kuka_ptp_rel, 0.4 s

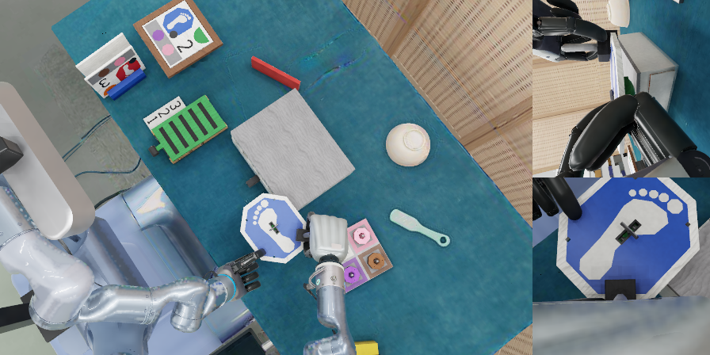R joints 62 -63 -5 -79 -111 37 38, 409 -171 137, -41 35 -84, 68 73 -2, 27, tips -21 90 118, -41 111 145, -39 76 93, -50 75 74, -64 75 60. L joints -175 -116 44 -55 -38 -42 140, 308 -140 136, 93 28 -22, -25 5 -97, 6, tips 8 98 112, 33 102 143, 30 71 85, 43 79 70, 57 75 56. Camera 304 -154 1217, 10 14 -99, 82 -58 0

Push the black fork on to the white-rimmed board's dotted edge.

R: PTP_REL {A1 0.67, A2 -1.13, A3 -1.47, A4 3.44, A5 -1.86, A6 2.06, A7 2.97}
R: GRIP(9.0)
L: PTP_REL {A1 0.01, A2 -0.06, A3 0.01, A4 0.18, A5 0.10, A6 -0.01, A7 -0.13}
L: GRIP(0.0)
